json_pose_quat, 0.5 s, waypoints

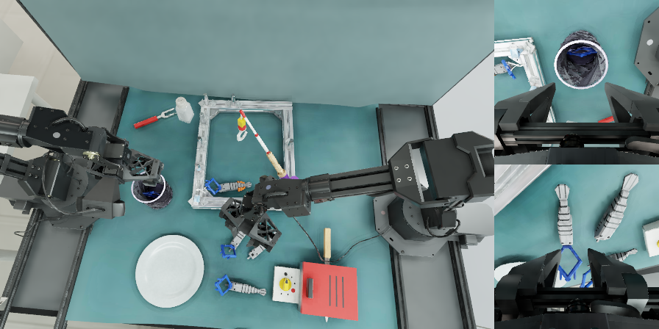R -94 -7 59, -28 16 -94, -53 -85 1, 36. L 16 252 165, 1 -1 -100, 3 100 -1, 65. Camera -175 -21 802, 36 2 -93, 7 -100 1
{"right": {"position": [-0.094, -0.007, 0.059], "rotation": [0.040, -0.948, 0.271, 0.162], "gripper": 0.036}, "left": {"position": [0.016, 0.252, 0.165], "rotation": [0.006, 0.016, 1.000, -0.006], "gripper": 0.065}}

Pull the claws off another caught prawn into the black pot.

{"right": {"position": [-0.088, 0.004, 0.056], "rotation": [0.044, -0.950, 0.263, 0.165]}, "left": {"position": [0.017, 0.249, 0.162], "rotation": [0.002, 0.013, 1.000, 0.003], "gripper": 0.066}}
